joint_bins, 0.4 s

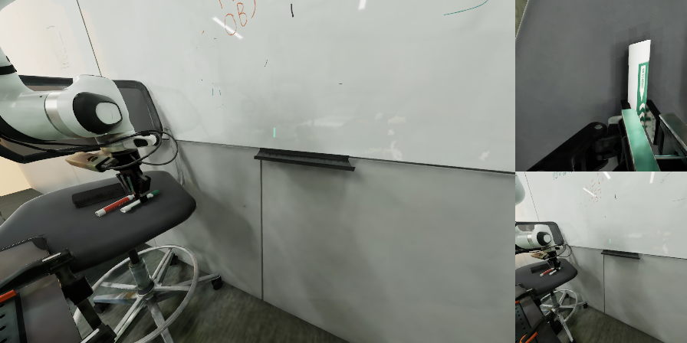R joints 33 23 0 -140 -12 166 32, 403 274 22, 5 1 -100, -21 98 0, 17. Camera 249 -316 302, 75 55 -38, 59 -81 -2

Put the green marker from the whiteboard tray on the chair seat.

128 128 128 128 128 128 128 0
